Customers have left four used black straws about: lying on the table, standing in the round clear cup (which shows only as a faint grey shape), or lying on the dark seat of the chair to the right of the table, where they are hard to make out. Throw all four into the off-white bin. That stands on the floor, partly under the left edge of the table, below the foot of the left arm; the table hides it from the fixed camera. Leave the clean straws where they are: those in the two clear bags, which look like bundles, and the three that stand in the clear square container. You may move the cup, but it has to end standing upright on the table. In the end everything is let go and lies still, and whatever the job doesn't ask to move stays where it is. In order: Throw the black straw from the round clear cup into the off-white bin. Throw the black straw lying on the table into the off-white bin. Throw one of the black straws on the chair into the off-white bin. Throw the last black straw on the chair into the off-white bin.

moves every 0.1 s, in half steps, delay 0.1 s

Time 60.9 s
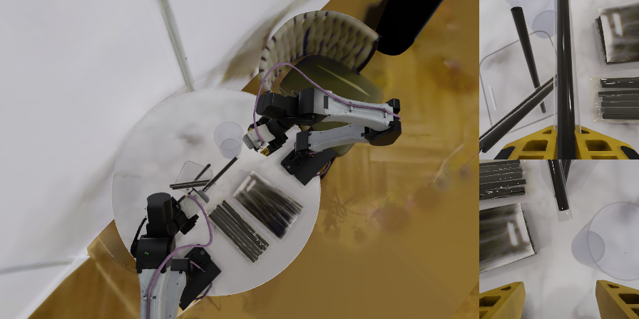C575 R514722325450583478445489582054 L464726277532577555571518432009

R545544561499512472500 L462458454519502464500
R546546556496510475500 L467448468528496466500
R548550553495510476500 L469444477534490471500
R552554548493508475500 L467452483533484475500
R551554545492508477500 L460460487531476478500
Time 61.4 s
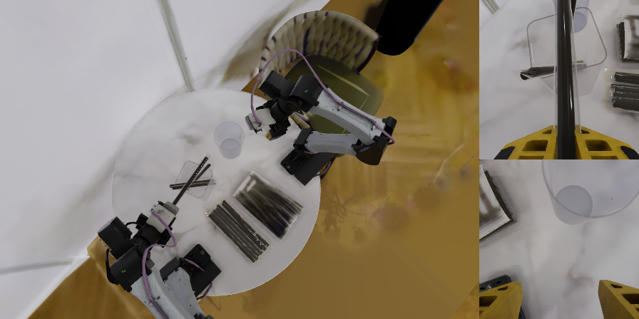C575 R520730341459590487459495591056 L448722271531566568584515447009

R552552544491508478500 L451474486524472481500
R553552542491508481500 L446484485521468481500
R553550542492508484500 L444500481516466482500
R555552540491508486500 L447510478511464481500
R553552542492508487500 L447520474509466482500
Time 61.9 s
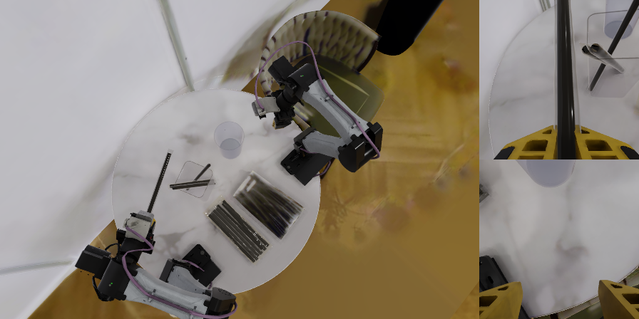C575 R529739354467594489473502596056 L433720267513558581595515474009

R553554542491508488500 L447524471506466482500
R553554542493506490500 L447530468505466484500
R555554540494508491500 L448532466502466484500
R556554539495508494500 L450538463498468486500
R557554537495508494500 L453544460496468485500
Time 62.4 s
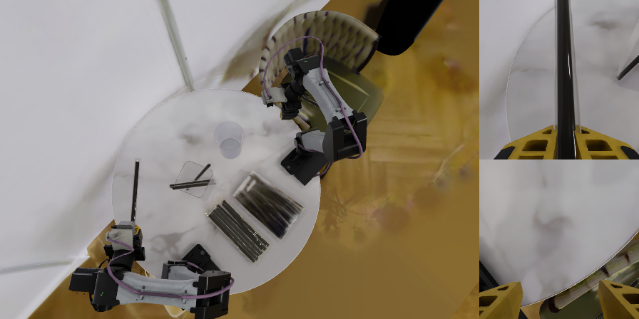C575 R538748366470595489486507599056 L420727259495558581600509500009

R557554534494508495500 L455552454492468484500
R555554533494508495500 L457554451492468484500
R556556532494510498500 L461556449490468483500
R556556529494510498500 L465558447489468482500
R557556527496510499500 L468562446489470482500
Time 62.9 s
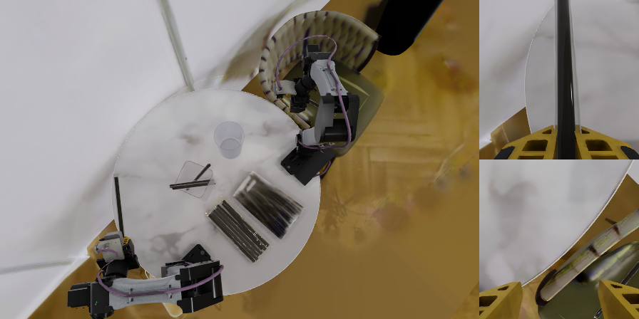C575 R549758377469595491498508600056 L410738250482564575598504520009

R555556526496510499500 L469562445489470482500
R555556526496510502500 L473564443489472482500
R554556525496512502500 L476564442489472482500
R554556525496512502500 L480566443489474482500
R551552528498512503500 L483568443487474480500
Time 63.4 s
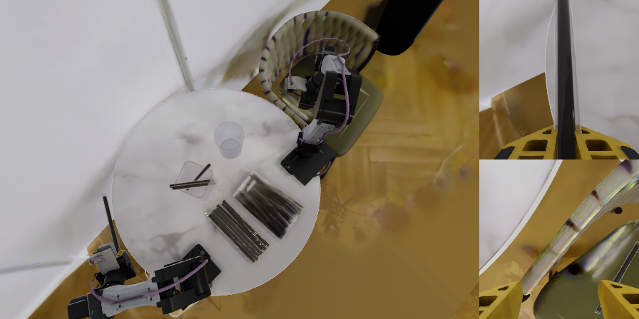C575 R560768385467594495509508599056 L403750239476572565593499536009

R552550534499512504500 L487568443487474480500
R553548539502514504500 L488570442489476482500
R550546540504514505500 L493572442490478480500
R547546537504516505500 L494572444490478480500
R545548536504516508500 L498574446490480480500
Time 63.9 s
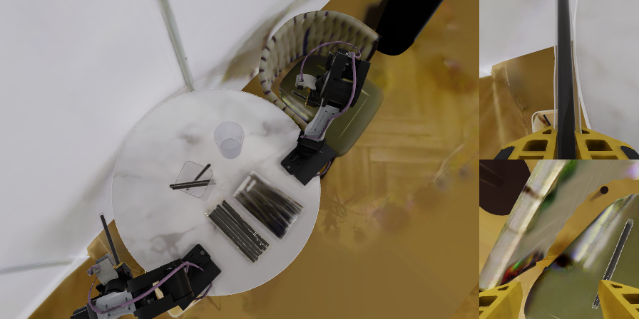C575 R573780394467594501522507597056 L399765227475581553586494550009

R545548536504516508500 L500574446489482482500
R547550535503516510500 L504576448491484481500
R545548536503516510500 L505576449491486481500
R545550536503518510500 L511578451490488483500
R545550533503518510500 L515580454490490483500
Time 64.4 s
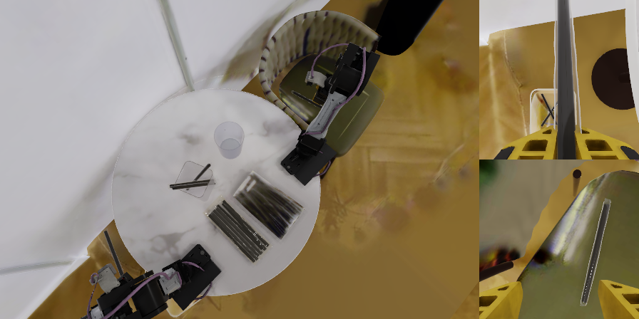C575 R584790403465593510534503594056 L398780216479587544580490559009

R543552532503520510500 L518582456490492483500
R530540520500518510500 L515562466495494486500
R529542521500518510500 L518562469494496488500
R531544523502518511500 L521566465494496488500
R539554529502522511500 L526578465494496485500
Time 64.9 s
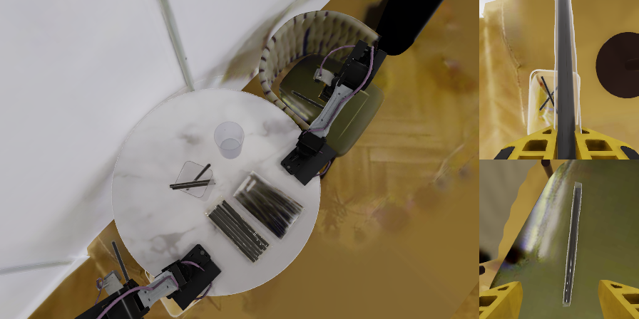C575 R594799411466592518544499590056 L400794208483591537576488564009

R528544516499518512500 L525564473497498488500
R509528504497512510500 L523562472496498489500
R493510492496506512500 L524564468494500491500
R487506488494504511500 L531578465494498488500
R486506485493504510500 L526562475494500491500
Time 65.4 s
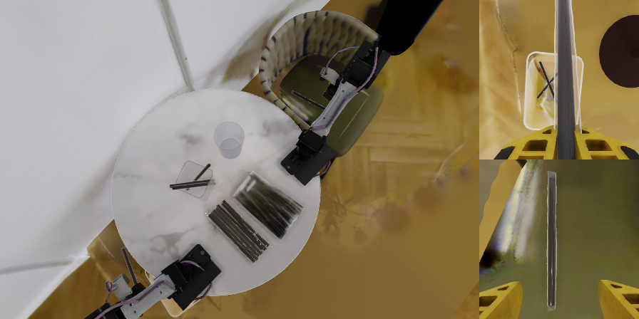C575 R601804416466591524550496586056 L404808202489594532574486566009

R486508485493504510500 L527562473493500492500
R486508482493504510500 L530564473493500492500
R487508483493502510500 L540578470494500491500
R487506483492502507500 L537564480497500490500
R490504487494500505500 L535562479493502492500
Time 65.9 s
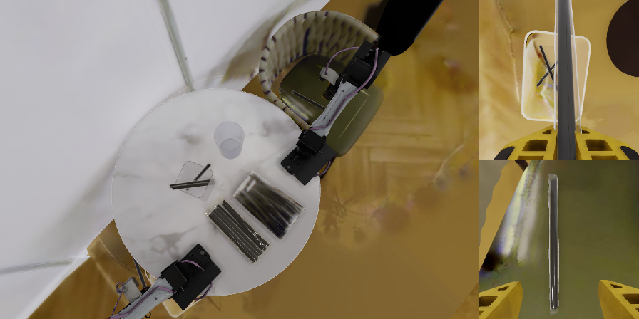C575 R600805415464590523552498586056 L409822196493596526573487567009

R495500494 L537564477492502494500
R497500498 L545576476492500491500
L544562485496500492500
L544562485493500492500
L543566482492500494500
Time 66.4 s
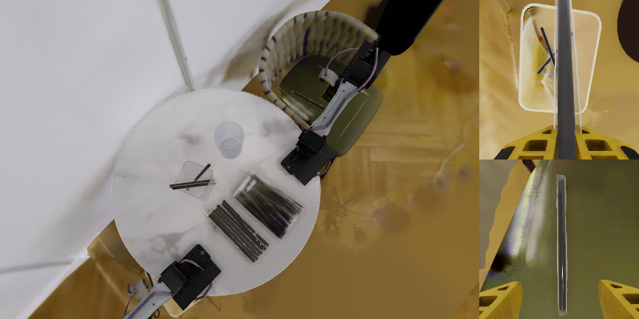C575 R599805414462590521552501585056 L415834191495598518572491568009

L551578481490500493500
L547562490493500492500
L540556490492502494500
L538550493492502494500
L539552494495500494500
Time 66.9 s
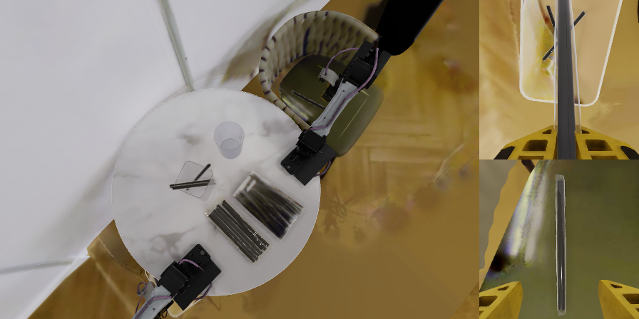C575 R599805414463590522552501585056 L420846185496600509572497569009

L536536505500498493500
L531530505500500493500
L528528509502500494500
L530530513502498494500
L534528518505498494500
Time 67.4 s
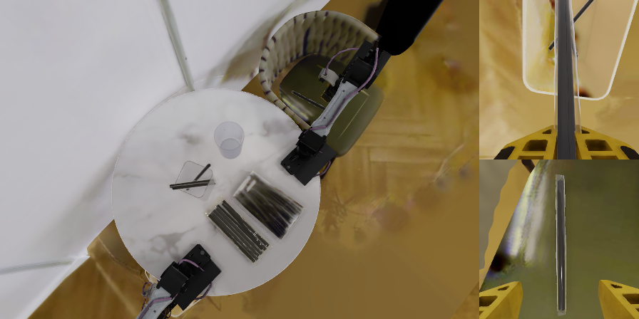C575 R599805414463590522552501585056 L423852181496600501572502569009

L531524518505498494500
L528524516505498494500
L529524519505498494500
L530524520506498492500
L528520523508498493500
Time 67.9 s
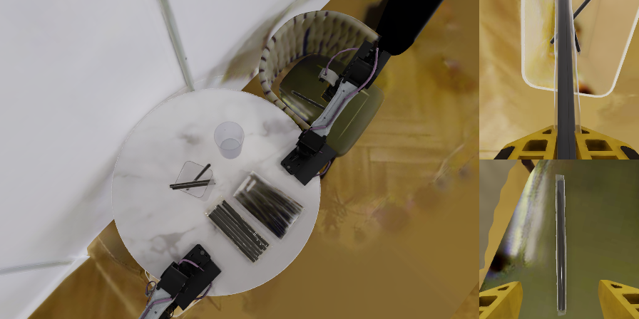C575 R599805414463590522552501585056 L425855179497600497572504569009

L524514525509498494500
L523512527511498496500
L523510529512498494500
L525510531512498494500
L523510532512498494500
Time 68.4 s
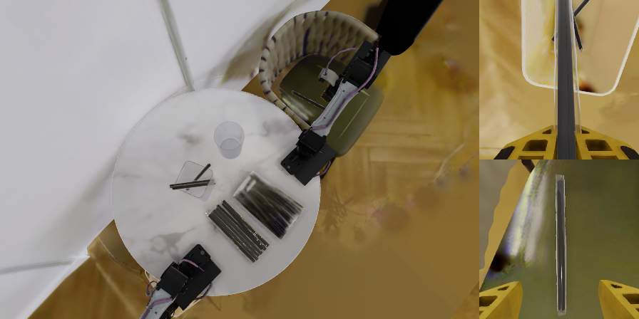C575 R599805414463590522552501585056 L426856179497600496572505569009

L520510530512498494500
L513506522511500496500
L506502512507500498500
L502500504
hold
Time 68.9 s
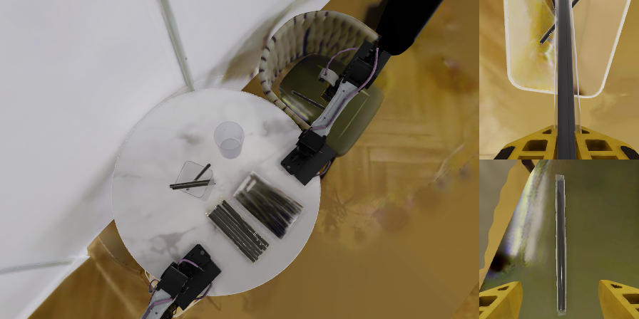C575 R599805414463590522552501586056 L429858182500600501571500570009

hold
hold
hold
hold
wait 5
R505524496 L498500499500500500540
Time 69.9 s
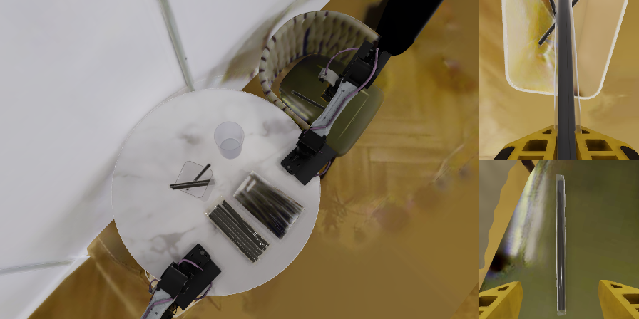C575 R599805414463590522552501586056 L429858183500600502571499570009

R512548494 L498500499500500500540
R516568492 L498500499500500500526
R520574490 L500500500500500500505
R524570495504502498500
R523568499505502496500
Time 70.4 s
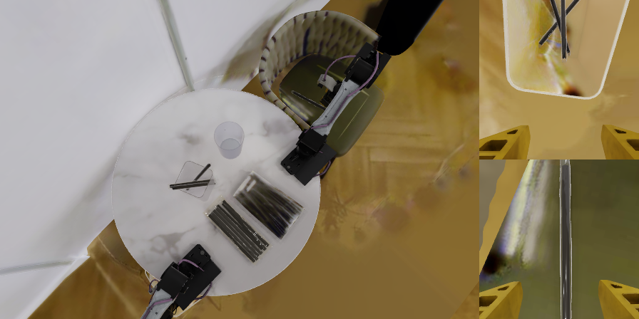C575 R600816412461590520552504586056 L429858182500600502571499570052

R520568503505502496500
R516570502
R513570502
R510570503
R508564503
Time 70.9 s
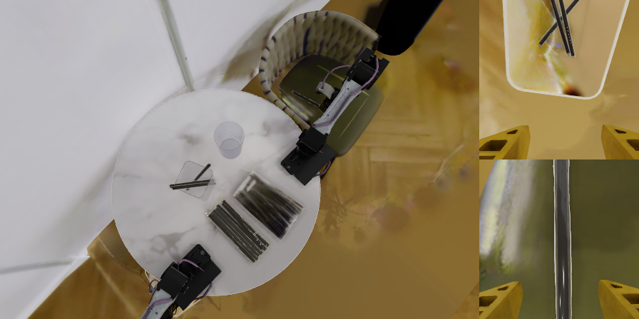C575 R602831411462590521552502585056 L429858182500600502571499570052

R508556503
R506540502502502497490
R506530502501502498490
R507518500501502498487
R506512499501502498492
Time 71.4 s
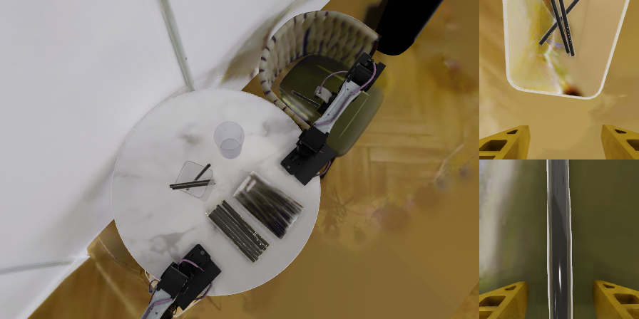C575 R602841412462590522552501585047 L429858182500600502571499570052

R502506497500502500477
R502506494499502502481
R499506492497502500490
R497504490
R497504490
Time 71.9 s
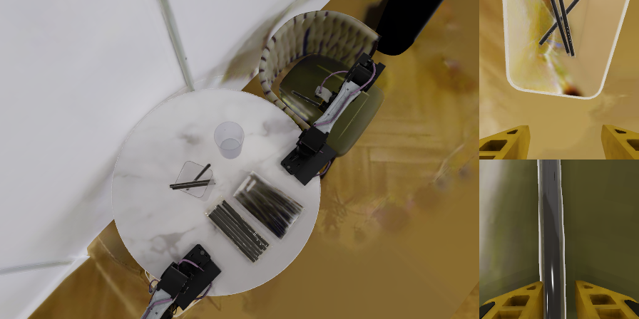C575 R603842413463590523552499585021 L429858182500600502571499570052

R497504490
R497504490497502500487
R497504490497500500487
R497504490497500500495
R499504492
R499504492
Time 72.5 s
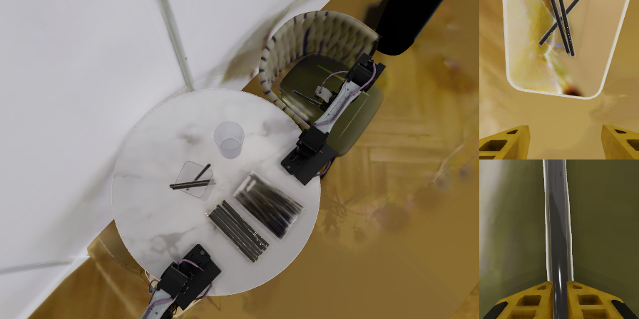C575 R603842413463590523552499585009 L429858182500600502571499570052

R499504492
R499484492
R498468493
R498464493
R502454501
R511446516
R517438527508500496500
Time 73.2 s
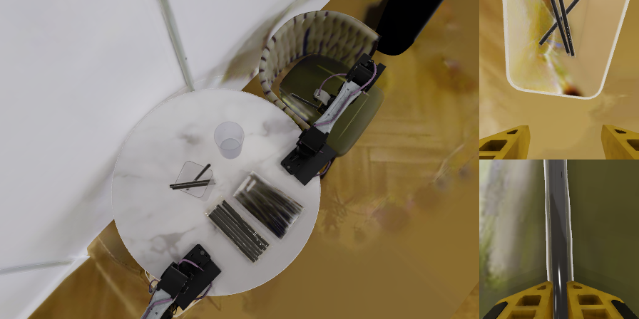C575 R600841408461590519552505585009 L429858182500600502571499570052

R522438534511500496500
R521440535511500496500
R519444531510500497500
R516446529510500497500
R516446529510500497500
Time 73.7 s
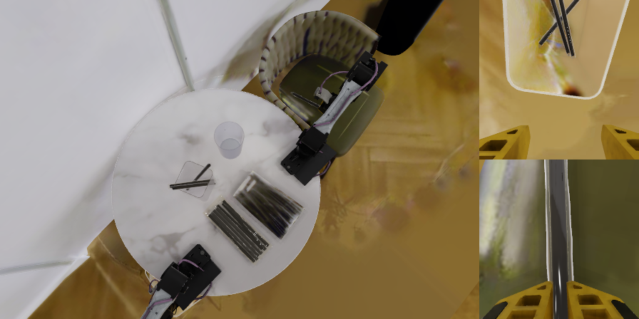C575 R601837408462590519553505585009 L429858182500600502571499570052

R517452530510500497500
R518456533510500497500
R516460532510500497500
R518462533511500496500
R518462533511500496500
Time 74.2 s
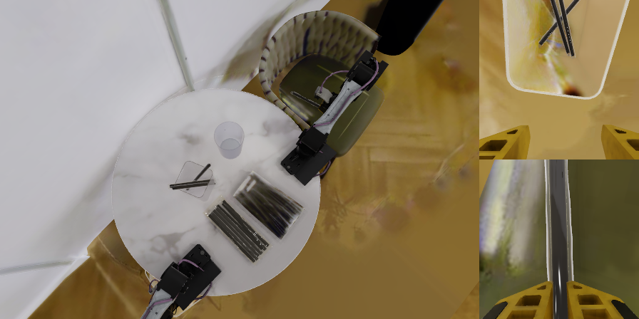C575 R601835407461590518553506585009 L429858182500600502571499570052

R519462534511500496500
R516466529510500497500
R509478522507500498500
R502492511
R498498506
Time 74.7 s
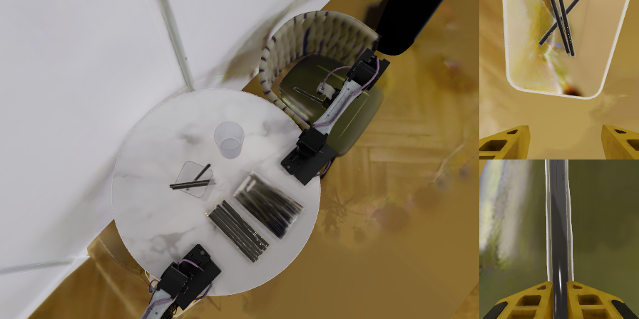C575 R603830411464591521553501585009 L429858182500600502571499570052

R496500505
R496500505
R499500504
hold
hold
hold
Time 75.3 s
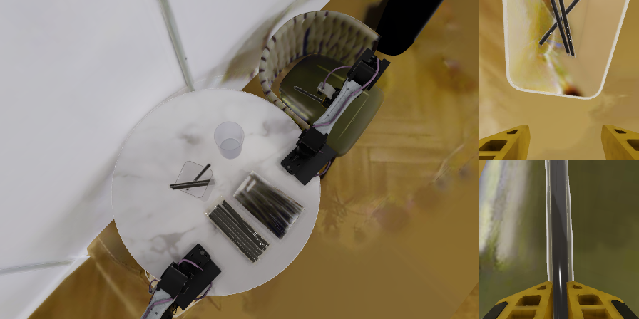C575 R603830412463590522553501585009 L429858182500600502571499570052

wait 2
R479460485500498510495 L482456511506510495500
R458418469502498521495 L465412521514522491500
R439380458503496527495 L449374529517530487500
R435364457506494529507 L438364526516532489500
R430366453507494528500 L450366538518530486500
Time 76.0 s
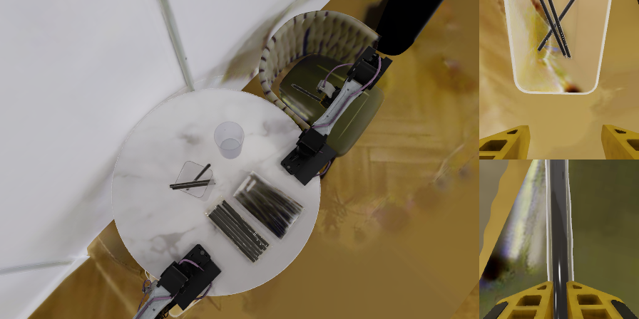C575 R599821408457588522553504585008 L424847184503600506578494563052

R420376446504492528500 L468370556521528481500
R408382439500488527500 L480368567521528478500
R407384441499484524500 L482366571520530480500
R401388439497478520500 L486364572517530480500
R392392437497474518500 L488364570516530482500
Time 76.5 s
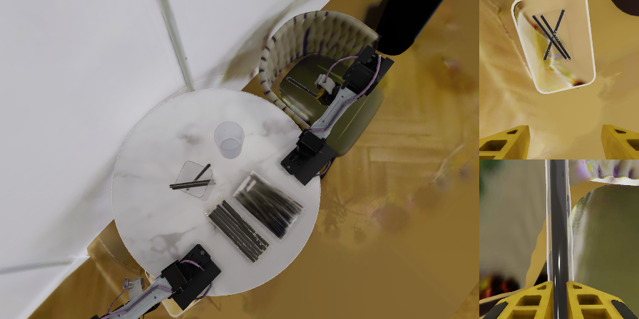C575 R585793400445580524548507587008 L411818191510599510591487539052

R384398432494468515500 L494362572513530482500
R385402427492466511500 L494362572512528484500
R386406423490464507500 L503362577511528486500
R389408418489464504500 L508364580508528486500
R390410414489464504500 L522366588510528487500
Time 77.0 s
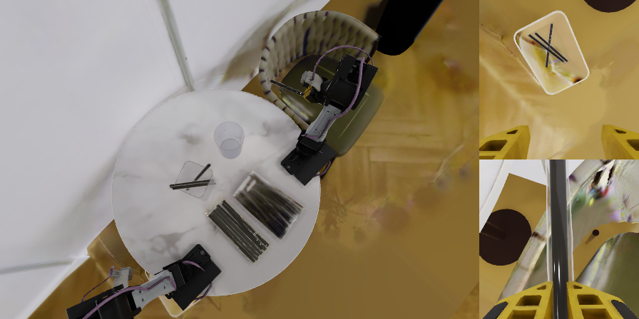C575 R565771391439578513528506596008 L405792203516598510597483517052

R395414410488466503500 L528370593510526487500
R397414407488468503500 L539378599510524490500
R401416405487472500500 L547384605510522490500
R405416403489474502500 L556394606510520490500
R411416402490476503500 L560402604512518491500
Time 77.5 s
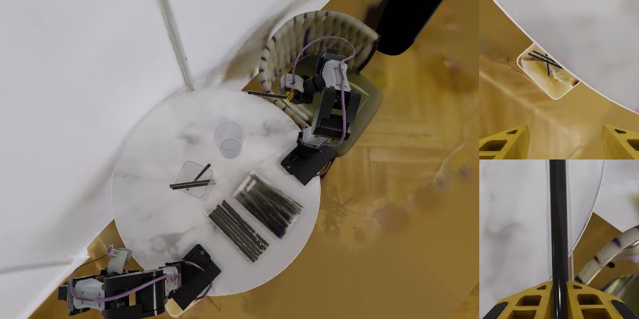C575 R543752378439579500502502600008 L408769221519598510598482493052

R429426415490480503500 L559418588512514491500
R442434430492484504500 L556430576510510493500
R452446437492486504500 L553438569509506494500
R455450439495486504500 L550442567510506497500
R458450439499484504500 L550442567512508501500
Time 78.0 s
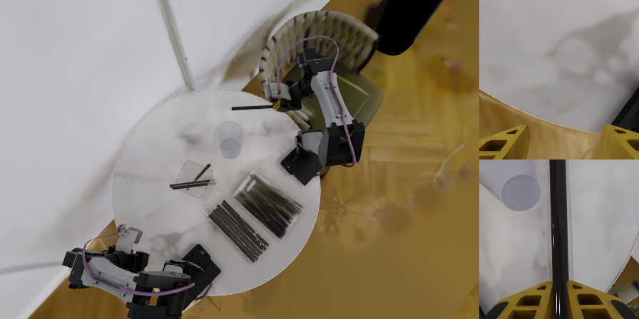C575 R530739364438578490485501599008 L417758236523597512596480479052

R460448440501484506500 L550442564512508504500
R462450437501482506500 L552442564514508505500
R463454435501482506500 L554440562516508505500
R466458435501480506500 L556442559518508506500
R469460435501478506500 L557442557519508504500
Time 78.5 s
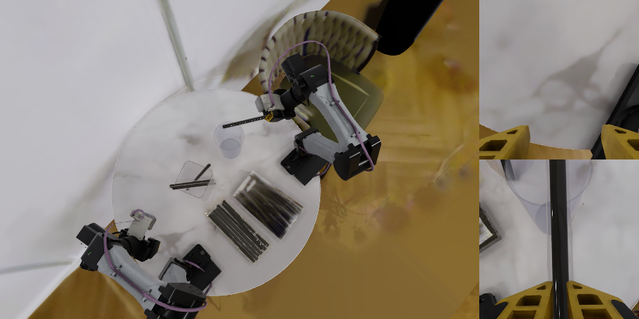C575 R521729348438576481467496594008 L428748249522596516592485465052

R470466436500476503500 L560442554521510505500
R472474434502476501500 L561442552522510504500
R470490436504476498500 L562440551524510505500
R470500440507478498500 L563440549525510503500
R465514447511482496500 L563440546526510502500
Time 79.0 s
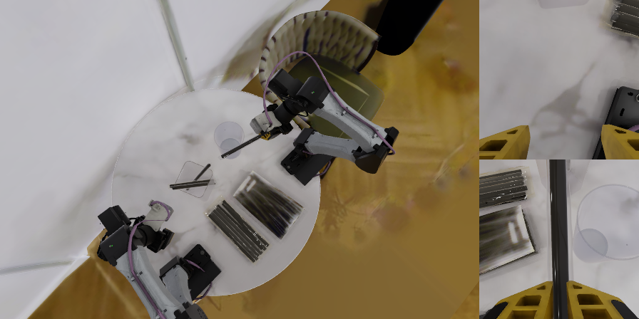C575 R517724329445575464444498583008 L441740259521595523587493451052

R460526450514486495500 L563440546529512501500
R455536454515492496500 L564438548529512501500
R448540456516500499500 L566436549532512501500
R438534456515506504500 L564434552533512499500
R433530453514512508500 L561434552533510499500
